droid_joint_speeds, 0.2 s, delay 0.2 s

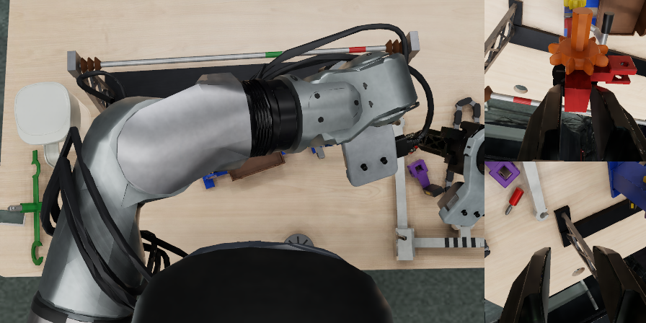R joints -37 -72 44 11 -74 -38 1, 272 -223 129, 37 36 -85, 8 90 42, 31. L joints -119 8 -103 23 -9 12 -71, 295 -74 233, 26 8 -96, -33 94 -1, 20. Camera 109 20 821, 18 0 -98, 2 -100 0

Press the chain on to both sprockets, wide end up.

[-0.13, 0.31, 0.20, 0.41, -0.29, 0.02, 0.23, 0.60, 0.00, 0.00, 0.00, -0.03, 0.00, 0.02, 0.00, 1.00]
